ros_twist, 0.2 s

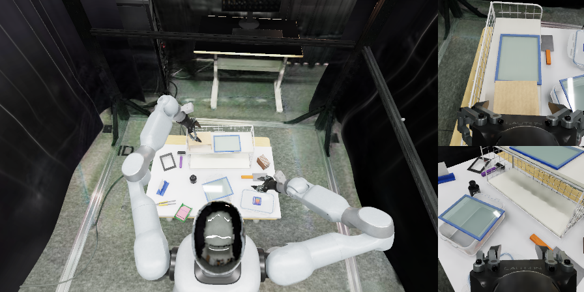R 474 -204 159, 44 54 -72, 77 -64 -1, 59. L 698 103 293, 7 -49 -87, -99 -10 -2, 100. Camera -140 5 1406, 57 0 -82, 1 -100 1

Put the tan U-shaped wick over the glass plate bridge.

right_twist: {linear: {x: 0.000, y: 0.000, z: 0.000}, angular: {x: 0.00, y: 0.00, z: 0.00}}
right_gripper: {position: 0.059}
left_twist: {linear: {x: 0.012, y: 0.003, z: -0.006}, angular: {x: -0.02, y: 0.07, z: -0.01}}
left_gripper: {position: 0.101}
